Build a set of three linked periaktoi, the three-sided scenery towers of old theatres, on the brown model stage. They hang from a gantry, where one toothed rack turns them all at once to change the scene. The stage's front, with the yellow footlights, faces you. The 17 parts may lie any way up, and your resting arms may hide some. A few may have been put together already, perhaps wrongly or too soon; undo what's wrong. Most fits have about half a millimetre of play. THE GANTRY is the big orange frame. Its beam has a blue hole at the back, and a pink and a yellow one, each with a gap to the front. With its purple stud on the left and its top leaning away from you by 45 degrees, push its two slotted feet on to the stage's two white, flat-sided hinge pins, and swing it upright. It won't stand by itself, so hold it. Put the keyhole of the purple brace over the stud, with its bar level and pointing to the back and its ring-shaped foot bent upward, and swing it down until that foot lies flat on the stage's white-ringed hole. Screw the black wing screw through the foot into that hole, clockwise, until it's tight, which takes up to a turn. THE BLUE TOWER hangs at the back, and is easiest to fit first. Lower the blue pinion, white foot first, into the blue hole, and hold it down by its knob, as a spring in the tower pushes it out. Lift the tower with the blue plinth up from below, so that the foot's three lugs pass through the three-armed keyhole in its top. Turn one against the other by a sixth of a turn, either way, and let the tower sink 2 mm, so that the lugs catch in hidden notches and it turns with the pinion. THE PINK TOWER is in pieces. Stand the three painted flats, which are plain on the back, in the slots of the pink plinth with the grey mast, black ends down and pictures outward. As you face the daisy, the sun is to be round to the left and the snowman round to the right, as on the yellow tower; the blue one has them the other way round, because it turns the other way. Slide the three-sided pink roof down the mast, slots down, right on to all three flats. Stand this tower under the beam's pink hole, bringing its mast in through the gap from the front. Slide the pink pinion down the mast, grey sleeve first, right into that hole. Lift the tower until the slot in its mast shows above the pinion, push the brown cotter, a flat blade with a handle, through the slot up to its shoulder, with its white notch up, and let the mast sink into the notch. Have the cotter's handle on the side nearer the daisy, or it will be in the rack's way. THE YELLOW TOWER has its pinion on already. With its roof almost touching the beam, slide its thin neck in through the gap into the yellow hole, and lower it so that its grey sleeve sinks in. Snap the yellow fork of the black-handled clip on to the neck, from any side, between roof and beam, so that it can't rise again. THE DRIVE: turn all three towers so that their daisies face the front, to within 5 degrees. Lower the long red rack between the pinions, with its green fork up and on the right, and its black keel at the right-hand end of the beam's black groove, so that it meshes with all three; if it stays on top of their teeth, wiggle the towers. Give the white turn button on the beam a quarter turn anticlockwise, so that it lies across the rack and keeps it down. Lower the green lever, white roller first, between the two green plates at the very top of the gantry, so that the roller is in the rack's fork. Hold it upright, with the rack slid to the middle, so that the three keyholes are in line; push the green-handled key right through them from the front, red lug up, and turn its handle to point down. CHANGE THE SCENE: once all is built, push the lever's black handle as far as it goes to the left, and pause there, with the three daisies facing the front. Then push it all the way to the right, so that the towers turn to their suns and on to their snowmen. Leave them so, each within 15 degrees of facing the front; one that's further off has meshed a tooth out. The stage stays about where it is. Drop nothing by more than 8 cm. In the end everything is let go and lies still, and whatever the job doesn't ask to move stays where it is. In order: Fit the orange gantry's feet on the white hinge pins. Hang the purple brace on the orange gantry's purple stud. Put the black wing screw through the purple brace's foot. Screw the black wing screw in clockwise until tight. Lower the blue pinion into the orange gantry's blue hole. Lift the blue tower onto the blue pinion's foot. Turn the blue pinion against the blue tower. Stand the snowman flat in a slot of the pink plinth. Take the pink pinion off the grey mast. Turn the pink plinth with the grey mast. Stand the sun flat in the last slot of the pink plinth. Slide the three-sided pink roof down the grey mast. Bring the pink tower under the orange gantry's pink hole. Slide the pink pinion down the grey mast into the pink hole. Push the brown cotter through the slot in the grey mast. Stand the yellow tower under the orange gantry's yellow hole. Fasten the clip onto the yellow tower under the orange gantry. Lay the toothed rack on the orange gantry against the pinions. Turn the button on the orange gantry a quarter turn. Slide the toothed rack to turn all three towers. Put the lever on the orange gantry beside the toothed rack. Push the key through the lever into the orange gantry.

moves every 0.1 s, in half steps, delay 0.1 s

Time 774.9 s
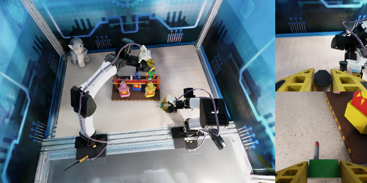C563 R533739341411544514515499599035 L518670373593536501501498400017

R498496500
R498496500
R498496502
hold
hold
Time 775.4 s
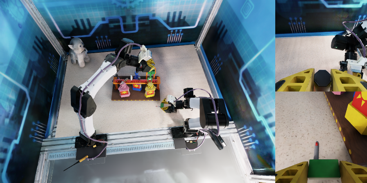C563 R533738341411543514515499599035 L518670373593536501501498400017

hold
hold
R505488486484502495490
R508476473469506491490
R508462481458508480490
R507462489448512470490
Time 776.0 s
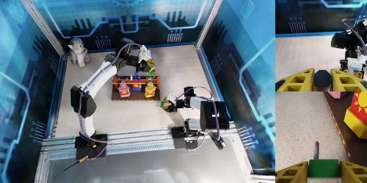C563 R533734341411544513515503599035 L518670373593536501501498400017

R507480487445512459490
R512500477444514453490
R519518467444518449490
R523522468448520447490
R526520474456522446490
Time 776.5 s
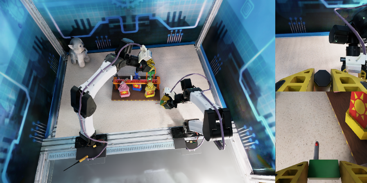C563 R531727341421561502521524595035 L518670373593536501501498400017

R528518478463522445490
R532518483467526441490
R535518485471528439490
R539516489475530440490
R543512492481532438490
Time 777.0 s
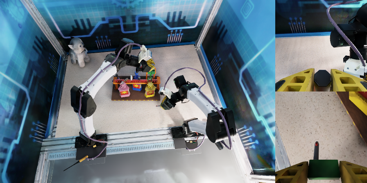C563 R532726337439579494538535586035 L518670373593536501501498400017

R547510496485534439490
R548508500491536437490
R550506506495540437490
R549502510501540438490
R551498516507542438490
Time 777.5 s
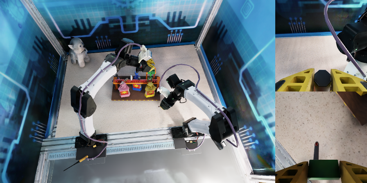C563 R534724336463593496559527576035 L518670373593536501501498400017

R550496520513544439490
R548490526519546441490
R547484532525546444490
R545478538532546449490
R543472540538544451490
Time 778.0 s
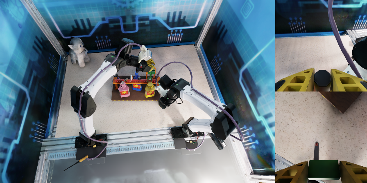C563 R535721337487599507578506562035 L518670373593536501501498400017

R537466541544544458490
R532458545548542460490
R528452549553542466490
R524446550557540471490
R518442550560538477490
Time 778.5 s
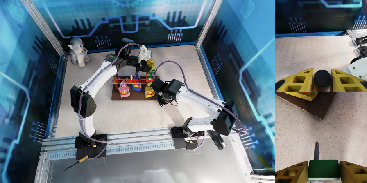C563 R534714340505596527588483544035 L518670373593536501501498400017

R514436551562536481490
R508432551565534485490
R504428549567532490490
R498422546569530496490
R494418544568526500490
